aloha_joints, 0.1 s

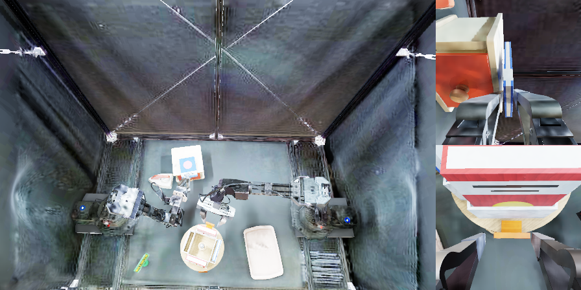R joints -6 18 -9 31 73 96, -59 16 193, -47 18 -86, 32 95 2, 51. L joints -9 25 45 92 88 111, 163 134 125, 97 -22 -1, 1 -1 100, 10. Camera -224 9 1256, 44 -1 -90, 1 -100 2
[-0.163, 0.439, 0.779, 1.607, 1.532, 1.932, 0.17, -0.105, 0.315, -0.154, 0.534, 1.282, 1.670, 0.84]

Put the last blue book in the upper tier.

[-0.240, 0.348, 0.757, 1.506, 1.546, 2.008, 0.00, -0.129, 0.280, -0.246, 0.523, 1.388, 1.720, 0.86]
